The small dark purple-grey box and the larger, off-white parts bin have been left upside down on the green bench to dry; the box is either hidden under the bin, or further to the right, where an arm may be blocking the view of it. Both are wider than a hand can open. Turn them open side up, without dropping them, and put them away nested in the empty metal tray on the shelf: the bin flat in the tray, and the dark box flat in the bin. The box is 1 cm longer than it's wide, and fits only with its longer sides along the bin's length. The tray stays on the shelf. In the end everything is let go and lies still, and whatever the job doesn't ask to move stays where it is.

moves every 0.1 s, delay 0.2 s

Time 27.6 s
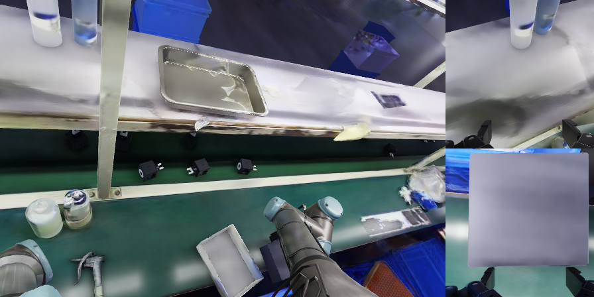C547 R651721337498600500407498464087 L412598353506588546600497492087

R566469446498527545500
R575477438497530551500
R581487436498533555500
R584495436498535557500
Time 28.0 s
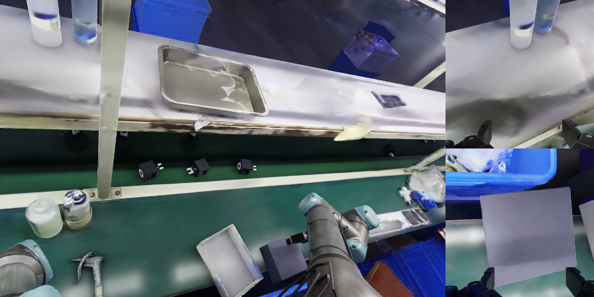C547 R662711328472596500406473478087 L412598353506588546600497492087

R579509447498533554500
R572521457498531550500
R557525470499524540500
R543525479499519531500
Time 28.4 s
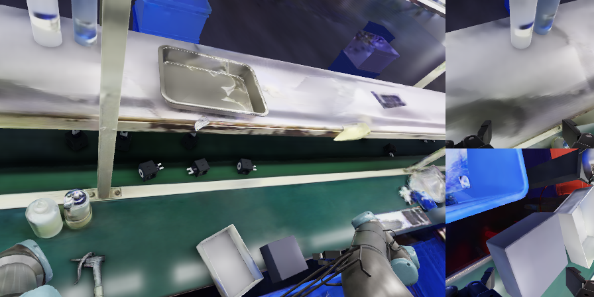C547 R681709314434574511426433503087 L412598353506588546600497492087

R528519487500512520500
R517512492500507512500
R509507496500504506500
R504503498500502503500
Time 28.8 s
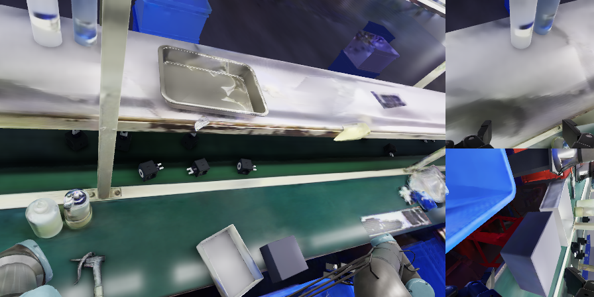C547 R692715308419553524449415514087 L412598353506588546600497492087

R502501499
hold
hold
hold
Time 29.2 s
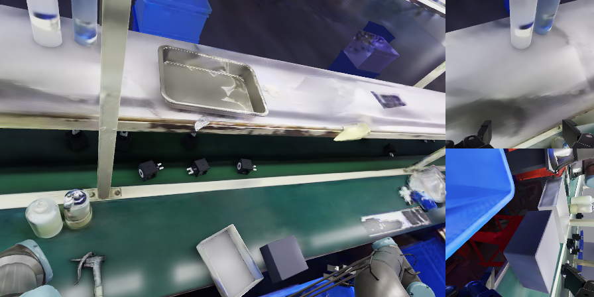C547 R694716307417550526452413515087 L412598353506588546600497492087

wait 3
R497506501501500504500
R494512502502500507500
R488526505505500516500
R483537507507500524500
